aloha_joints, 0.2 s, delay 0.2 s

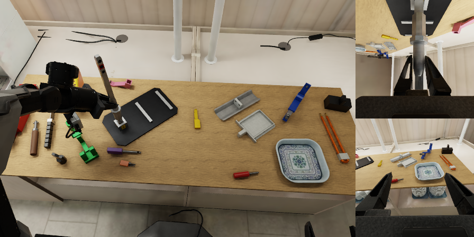R joints 1 2 1 3 1 3, 129 -328 219, 100 3 -5, 2 -99 -10, 91. L joints -3 122 -75 12 -30 -144, 449 225 185, 46 -52 -72, 75 66 0, 20. Camera 40 -6 774, 53 4 -85, 7 -100 0
[-0.047, 2.136, -1.305, 0.207, -0.532, -2.519, 0.22, 0.021, 0.028, 0.025, 0.052, 0.016, 0.056, 1.00]

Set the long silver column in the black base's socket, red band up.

[-0.052, 2.143, -1.277, 0.172, -0.533, -2.522, 0.09, 0.021, 0.028, 0.025, 0.052, 0.016, 0.056, 1.00]
